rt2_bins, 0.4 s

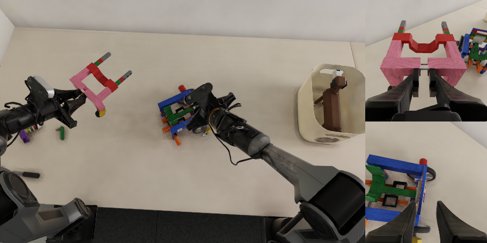R 345 -44 143, 60 25 -76, 58 -80 19, 26. L 324 318 202, 66 -55 -52, -64 -77 0, 28. Camera -3 0 878, 37 2 -93, 6 -100 0

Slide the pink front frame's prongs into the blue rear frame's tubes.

0 139 138 137 145 129 118 188 128 128 128 128 128 128 255
